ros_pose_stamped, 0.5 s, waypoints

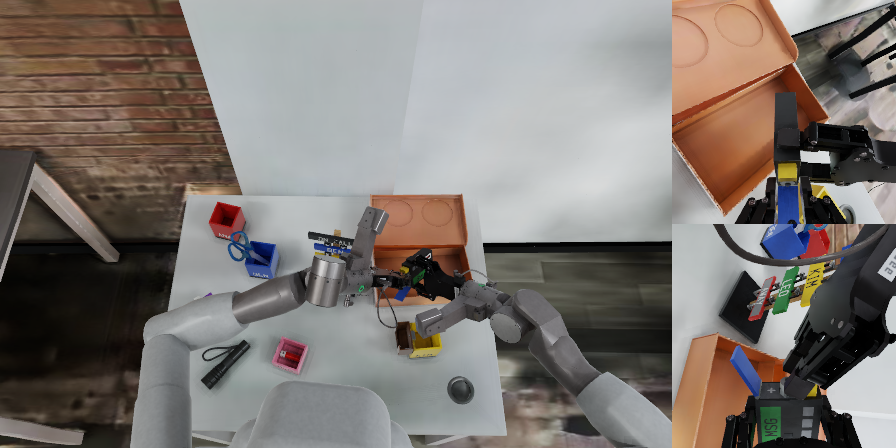R 428 -190 153, 53 65 -54, 60 15 78, 56. L 409 -160 170, 29 -66 -70, -47 -73 50, 22. Camera 15 -21 1214, 45 1 -89, 2 -100 0
right_pose: {position: {x: 0.4275, y: -0.1903, z: 0.1533}, orientation: {x: 0.446, y: 0.754, z: 0.476, w: 0.072}}
right_gripper: {position: 0.0559}
left_pose: {position: {x: 0.4094, y: -0.1602, z: 0.1703}, orientation: {x: 0.903, y: -0.181, z: 0.224, w: 0.319}}
left_gripper: {position: 0.0218}

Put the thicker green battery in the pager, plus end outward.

right_pose: {position: {x: 0.4274, y: -0.1895, z: 0.1541}, orientation: {x: 0.448, y: 0.755, z: 0.474, w: 0.072}}
right_gripper: {position: 0.0147}
left_pose: {position: {x: 0.3982, y: -0.1496, z: 0.1740}, orientation: {x: 0.901, y: -0.179, z: 0.225, w: 0.324}}
left_gripper: {position: 0.0217}
